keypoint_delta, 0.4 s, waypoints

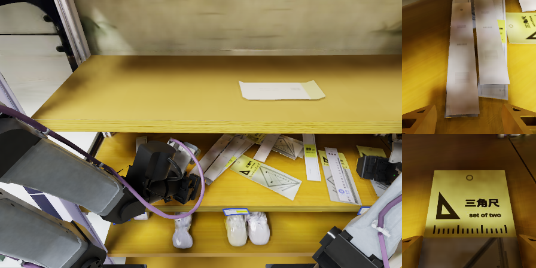R 499 511 447, 16 59 79, 98 1 -20, 73. L -33 488 400, 48 55 68, 82 -1 -57, 50. Camera 526, -1 65 76, 100 1 0

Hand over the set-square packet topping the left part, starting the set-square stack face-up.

R498504499511501498491501502 L503500506496498505503498499
